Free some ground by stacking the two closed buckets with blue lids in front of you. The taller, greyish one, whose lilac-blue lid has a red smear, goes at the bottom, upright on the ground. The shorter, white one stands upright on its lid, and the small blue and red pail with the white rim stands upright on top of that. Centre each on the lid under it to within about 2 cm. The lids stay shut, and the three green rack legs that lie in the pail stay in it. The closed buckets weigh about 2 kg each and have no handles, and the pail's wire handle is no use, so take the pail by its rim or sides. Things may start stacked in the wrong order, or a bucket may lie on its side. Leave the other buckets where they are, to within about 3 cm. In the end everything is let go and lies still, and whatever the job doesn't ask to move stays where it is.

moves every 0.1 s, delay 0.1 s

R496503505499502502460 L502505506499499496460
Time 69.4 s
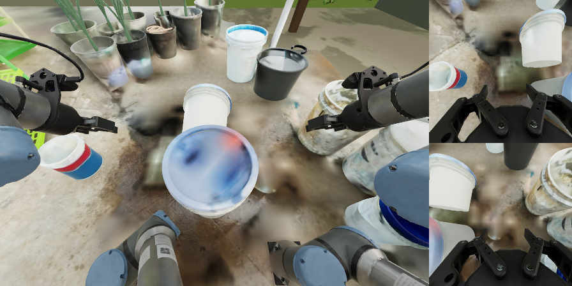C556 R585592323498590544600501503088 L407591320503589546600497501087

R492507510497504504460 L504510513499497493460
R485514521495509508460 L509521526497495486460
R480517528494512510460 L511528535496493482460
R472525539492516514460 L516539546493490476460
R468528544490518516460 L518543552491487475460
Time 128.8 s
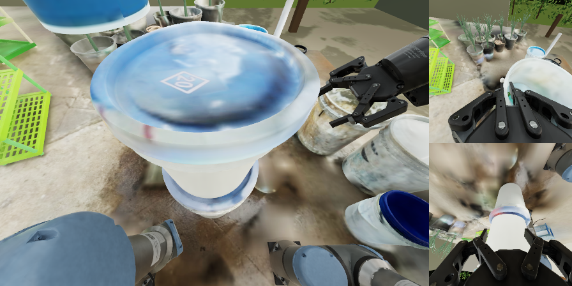C556 R560561311434575505505510401087 L428478328494565576598491515015

L568504482500518500490
L565503478500518500490
L562504476500517500490
L554503475500515500490
L547503476500513500490
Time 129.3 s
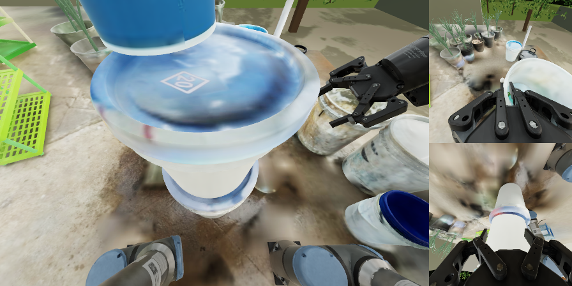C556 R560561311434575505505510401087 L458479319515564575599491488015

L533502480500510500490
L527502484499508500490
L516501490499505500490
L512501493499504500490
L507502496
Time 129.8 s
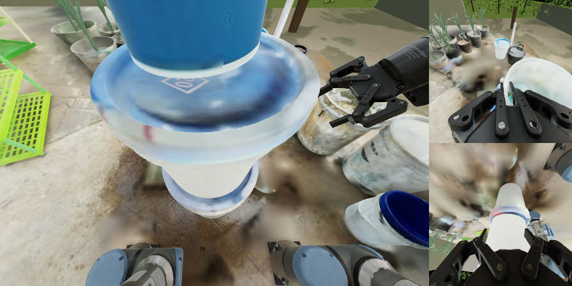C556 R560561311434575505505510401087 L471480311525565572596491474015

L507501496
L504501497
L502500499
hold
hold
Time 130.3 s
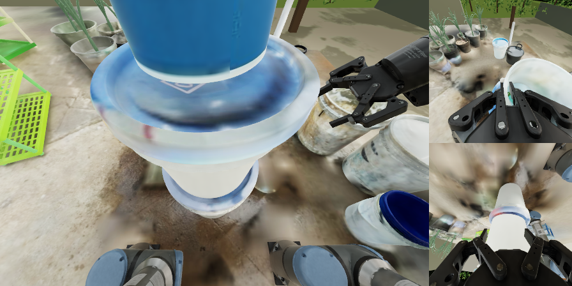C556 R560561311434575505505510401087 L473480310526565572596491473015

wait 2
L501503501
L502504500
L504507498
L506509497
L505510498
L502508499
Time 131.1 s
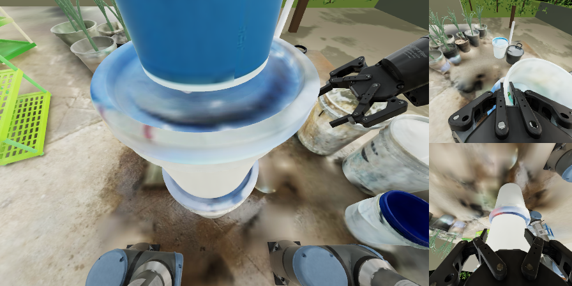C556 R560561311434575505505510401087 L475483310526565571596491473015

L500506499
L500506499
L500505499
L500504500
L500504500499501500527
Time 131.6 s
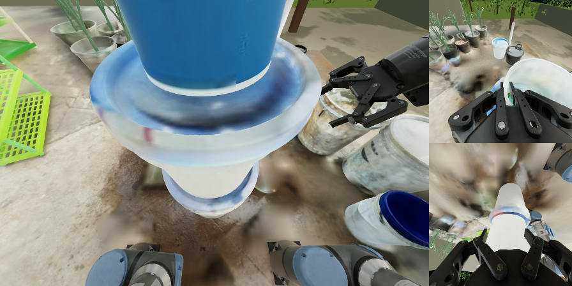C556 R560561311434575505505510401087 L475484309526564572596491473015

L500504500499501500527
L500505500499501500527
L499502500499500500516
hold
hold
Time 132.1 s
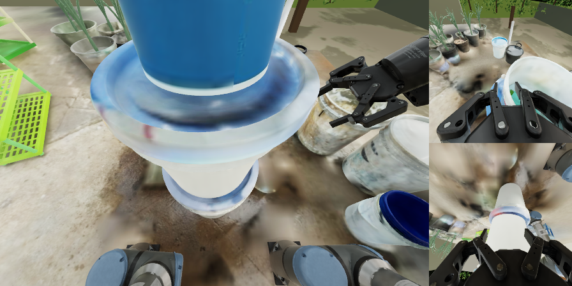C556 R560561311434575505505510401087 L475485309527565571596491472042

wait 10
L500496498502500500500
L499492496503500499500
L498484493506500498500
L496479491508500497500
L493471488512499496500
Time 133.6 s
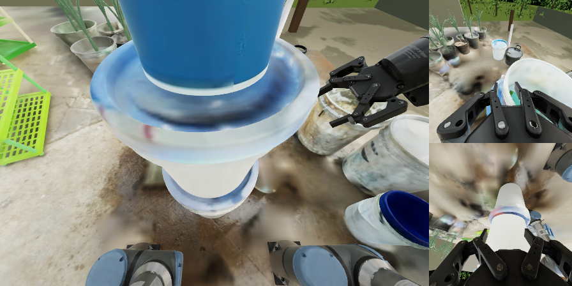C556 R560561311434575505505510401087 L475481308528561574595490472042

L490467488513499495500
L480474498510494497540
L470484509506490498540
L463496516503487499540
L461499518502487500532
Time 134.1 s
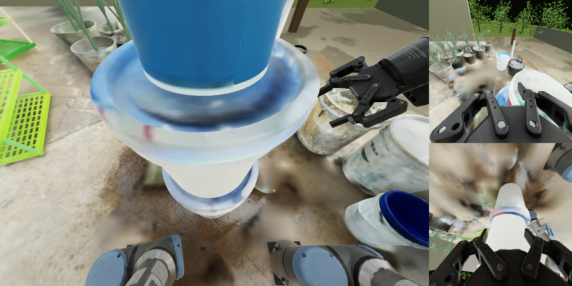C556 R560561311434575505505510401087 L466471307524548584597490479062

L462503517500487500520
L462502516500487500508
L465503514500488499500
L470502510500490500500
L478501506500493500500
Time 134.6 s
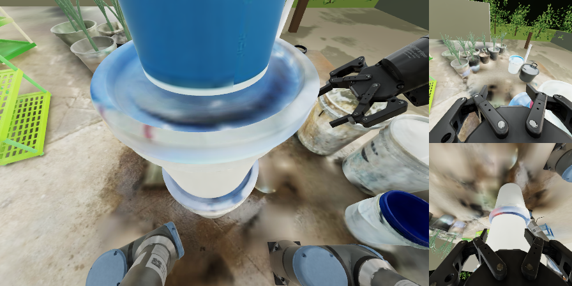C556 R560561311434575505505510401087 L449471314507547588599489498088

L484501504500495500500
L493500502
L497501501
hold
hold
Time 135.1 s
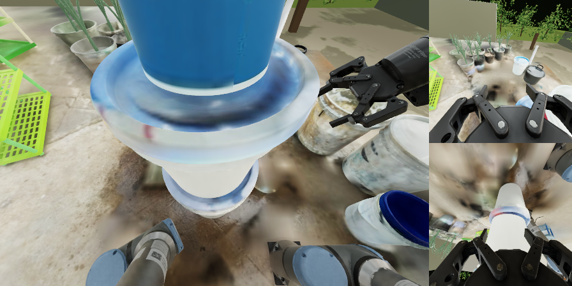C556 R560561311434575505505510401087 L444472315502547588599489504088

hold
hold
hold
hold
hold
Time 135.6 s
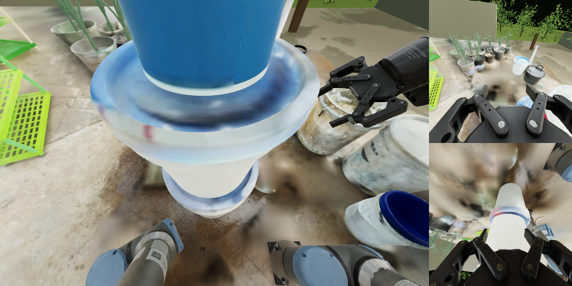C556 R560561311434575505505510401087 L444472315502547588599489504088

hold
hold
hold
hold
hold
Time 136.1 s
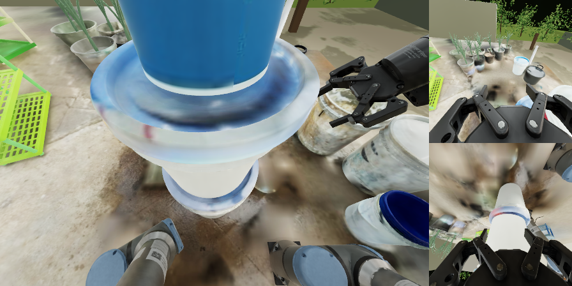C556 R560561311434575505505510401087 L444472315502547588599489504088

hold
hold
hold
hold
hold
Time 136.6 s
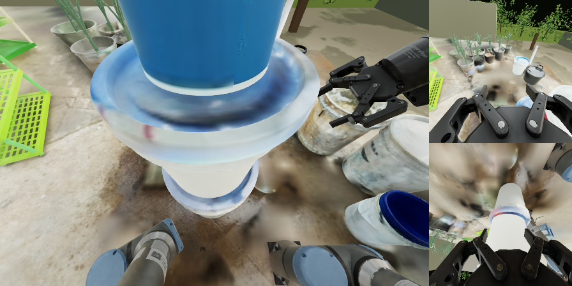C556 R560561311434575505505510401087 L444472315502547588599489504088

done
